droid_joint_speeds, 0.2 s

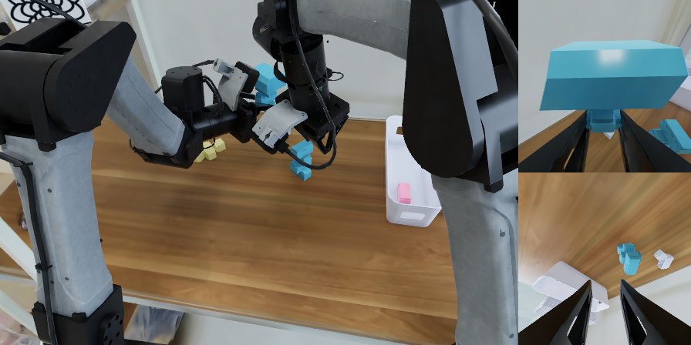R joints 34 120 108 -77 11 -99, 355 -28 129, 11 -15 -98, 73 69 -2, 40. L joints -7 114 47 52 35 9, 469 77 114, 72 -66 -22, -68 -74 0, 39. Camera -109 -23 539, 68 15 -72, 14 -99 -7

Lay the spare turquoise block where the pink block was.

[-0.02, -0.54, -0.67, 0.09, 0.01, -0.03, 0.59, -0.28, -0.13, -0.27, 0.18, -0.27, -0.08, 0.65]
